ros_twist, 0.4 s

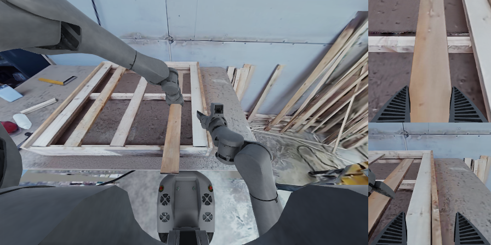R 471 -112 196, 85 0 -52, -1 -100 -1, 94. L 621 78 115, 47 -1 -88, -2 -100 0, 84. Base. Head 0 54. Camera 58 23 667, 59 -1 -81, 0 -100 0

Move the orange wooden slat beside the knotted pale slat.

right_twist: {linear: {x: 0.000, y: 0.000, z: 0.000}, angular: {x: 0.00, y: 0.00, z: 0.00}}
right_gripper: {position: 0.094}
left_twist: {linear: {x: -0.004, y: -0.001, z: 0.055}, angular: {x: -0.01, y: -0.05, z: 0.00}}
left_gripper: {position: 0.054}
cmd_vel: {linear: {x: 0.000, y: 0.000}, angular: {z: 0.000}}
head: {pan: 0.00, tilt: 0.00}
